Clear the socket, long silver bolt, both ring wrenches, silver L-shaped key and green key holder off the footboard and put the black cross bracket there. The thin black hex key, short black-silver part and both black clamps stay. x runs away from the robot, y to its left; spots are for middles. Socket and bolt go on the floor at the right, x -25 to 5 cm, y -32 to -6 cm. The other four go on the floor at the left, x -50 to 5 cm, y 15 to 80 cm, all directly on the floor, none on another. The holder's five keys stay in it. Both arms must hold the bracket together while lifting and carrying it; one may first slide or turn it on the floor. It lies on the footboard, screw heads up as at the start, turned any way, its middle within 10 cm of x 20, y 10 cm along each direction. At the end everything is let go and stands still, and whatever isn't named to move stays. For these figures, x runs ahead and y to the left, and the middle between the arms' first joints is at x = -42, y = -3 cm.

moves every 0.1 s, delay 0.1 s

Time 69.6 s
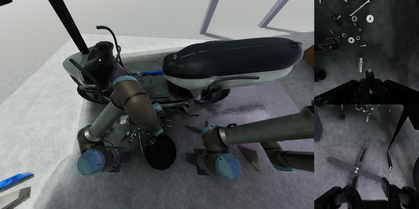C563 R660726285453584527508473596053 L523750321530595495515501599003

R510573490488515511500 L511570508
R505574492488514511500 L509566506500501499497
R494570498490511509500 L505550503
R487565502491509507500 L503538502
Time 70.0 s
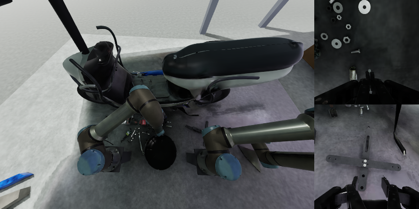C563 R664753281446581524529491595053 L527775323531595495517500599003

R480550506495505504500 L501517501
R480539507498503502500 L501507501
R487519505
R494509503
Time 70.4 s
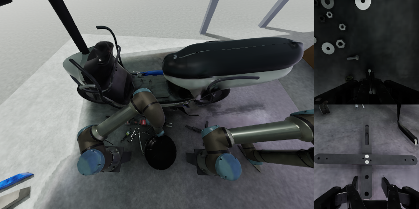C563 R658770283443579523535498594053 L527782323531595494517500599003

hold
hold
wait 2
L500499501500500500520
L500500500500500500520
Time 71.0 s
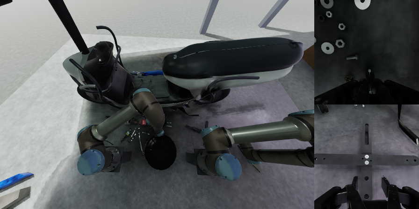C563 R657771284443579523535498594053 L527782324531595494517500599003

L500500500500500500519
L500500500500500500507
hold
hold
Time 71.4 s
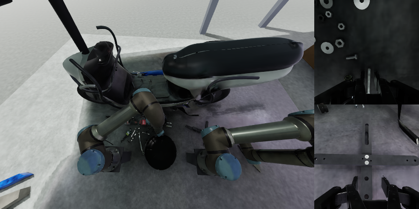C563 R657771284443579523535498594053 L527782324531595495517500599023

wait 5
L501484499
L502468498
L514458491500501496529
L525462484501501492529
L543466472501501487527
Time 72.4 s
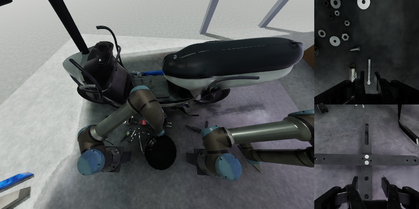C563 R657771284443579523535498594053 L530771322534594494517500598031

L552468466501501485514
L561471463501502485500
L562472465501502486500
L565477468501502490500
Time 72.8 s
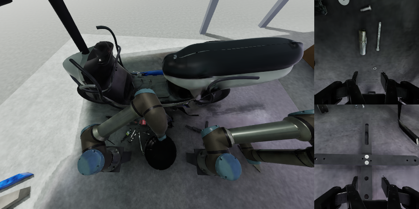C563 R657771284443579523535498594053 L549760310550587495519495598052

L567480471501502492500
L571487476502503498500
L572489480502503501500
L574496486502504508500
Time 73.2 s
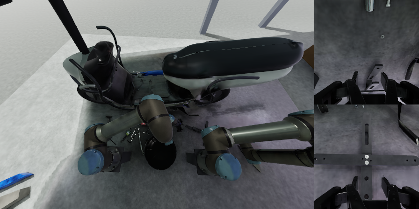C563 R657771284443579523535498594053 L574753300556582494521492597052

L574498490501505510500
L575504497501506516500
L573508500501506518500
L563513503501505519500
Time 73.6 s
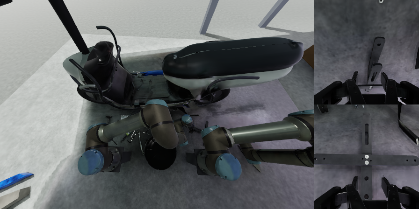C563 R657771284443579523535498594053 L601753297543590493529494596052

L553515503500505517500
L534523502500503512500
L522528500500502506500
L507522499
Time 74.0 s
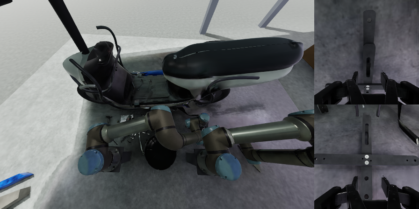C563 R657771284443579523535498594053 L619759298525596491534500594052

L503510500
L499502499
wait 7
R492509500 L500512497
R484518500 L501524494
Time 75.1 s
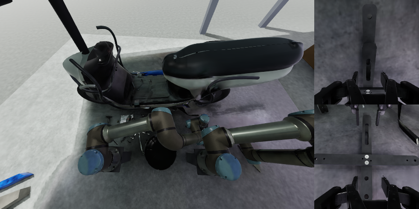C563 R657772284444579523535498594053 L620763297524597491534500594052

R480523501 L504530493
R483521503 L507526496
R490513503499500500460 L505515499500500500460
R496506502499500500460 L502506500500500501460
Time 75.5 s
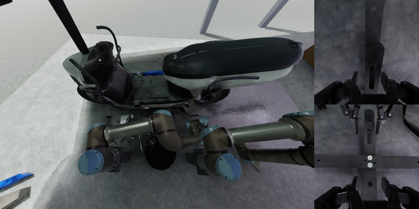C563 R651779284444579523535498594052 L621773295524597491535500594051

R500500500500500500460 L500499500500500501460
R500500500500500500466 L501498500500500500467
R501500500500500500470 L502498500500500499468
R501500500500500500470 L502498500500500499468
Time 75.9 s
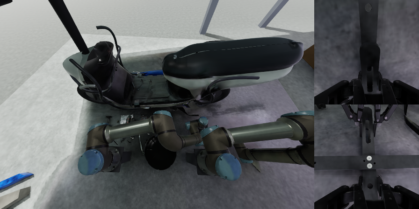C563 R650780284443579522535498594031 L621774295523597491535500594032

R500500500500500500470 L502498500500500500468
L501498500
L501498500
L501499500
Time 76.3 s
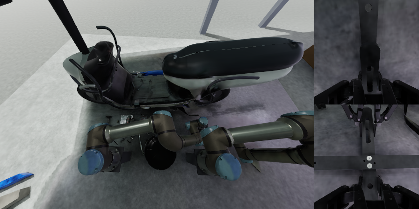C563 R650780284443579522535498594031 L621774295523597491535500594032

L501498500
L501498500
L501498500
L501498500
L501498500
L501498500
L501498500
L501498500
L501498500
R496490501 L497489500
R491480502 L492479501
R478466504499499500490 L478465502499498499490
R467459506499498500490 L467459503
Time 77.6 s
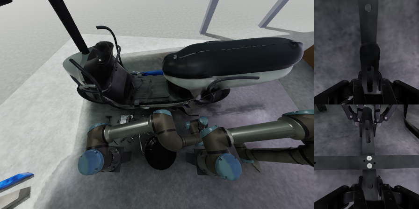C563 R648775285443579522535499594031 L619770295523597491534500594032

R453453507498496500490 L453452503498496500490
R448451507499495499490 L448450503498496500490
R443451508499494500490 L442449502498494500490
R442452507500493500490 L442450500499493499490
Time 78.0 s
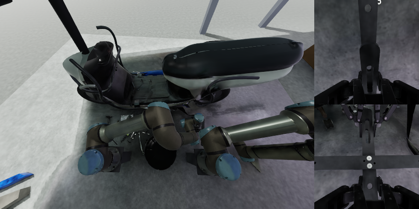C563 R631759287443580518530500595031 L602754296523597490530502595032

R441454506500490500490 L441450496501490499490
R442455504502488500490 L441452492502488500490
R442457501502485500490 L441453486502485500490
R442458499502484501490 L441455483502483500490
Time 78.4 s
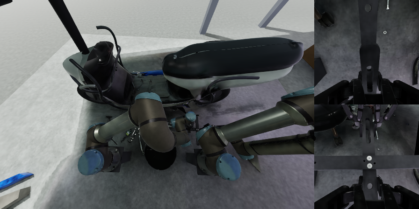C563 R610743289441580511517500598031 L580737295524597494518502598032

R440458498500483501490 L440456482500483500490
R439458499499484501490 L440455483499484501490
R438458500497486501490 L440455487498486501490
R437458501497488501490 L440454490498487501490
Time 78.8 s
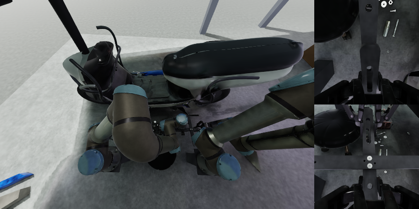C563 R588727289439579498497500600031 L557721288524597498497502600032

R437458506498492501490 L440454499498491500490
R437458510499494501490 L439455505499494500490
R439459518501500500490 L440457519501499499490
R441460523502503499490 L442460528502503499490
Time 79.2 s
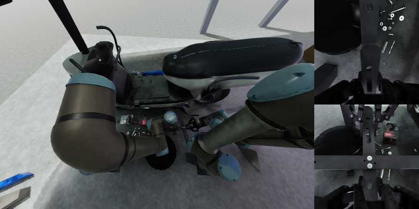C563 R566712292438578490487502599031 L535706288523597499487504599032

R444464529504509499490 L445464540503508499490
R446466531503510499490 L446466543504511499490
R446469532502512500490 L447469546503512498490
R444470532501511499490 L445470545502512498490
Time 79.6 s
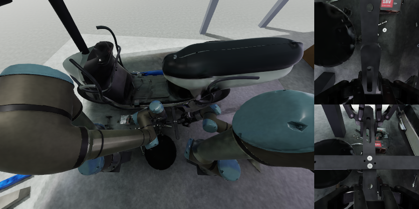C563 R546699303439579499497499600031 L515693302524597500497500600032

R442473532500511499490 L444473545500511498490
R441474533499510499490 L444473545499510499490
R445478536499512500490 L448477551498512499490
R447480539499514500490 L452479555499514499490
